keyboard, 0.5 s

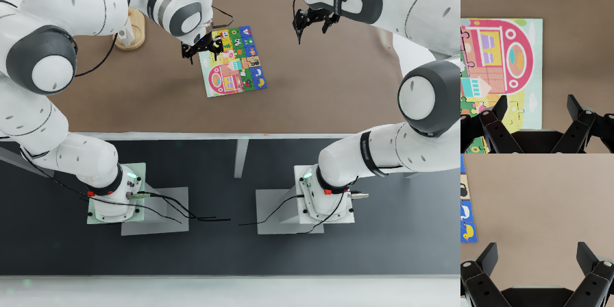R 291 734 702, 1 100 1, 98 -1 20, 87. L -91 842 672, -1 100 -2, -98 -1 -19, 87. Camera 913, 1 94 33, 100 -1 0

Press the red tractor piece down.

L> r1 x1
